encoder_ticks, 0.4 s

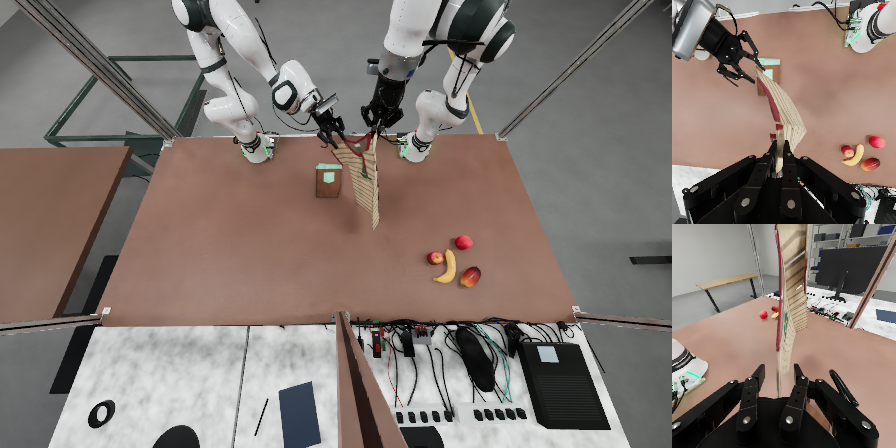R joints 14 -29 50 -149 -32 182 60, 232 14 361, 57 59 -57, 70 -72 -3, 50. L joints -37 -1 -12 -79 1 84 132, 377 124 556, 7 -8 -99, -1 100 -8, 12. Camera 877 -12 1040, -35 1 -94, 1 100 0
2209,1714,2615,353,1687,4121,2735,50,1633,2031,1915,1148,2059,3008,3548,12

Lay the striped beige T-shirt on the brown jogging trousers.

2211,1713,2613,352,1687,4116,2737,50,1632,2031,1915,1148,2059,3008,3548,0
